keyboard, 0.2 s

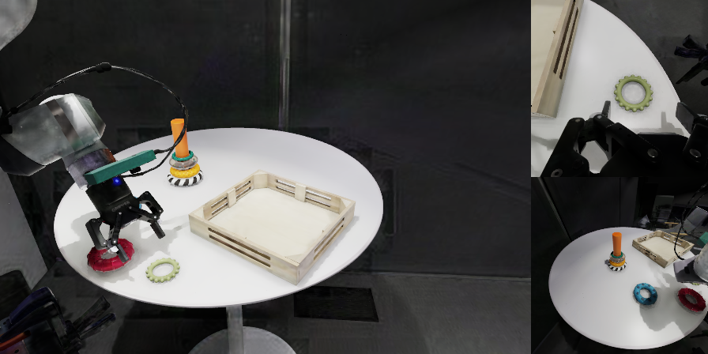R -248 483 559, 52 77 -38, -56 -2 -83, 88. Camera 531, 0 49 87, 100 0 0

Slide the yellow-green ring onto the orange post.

> d10 f14 s8
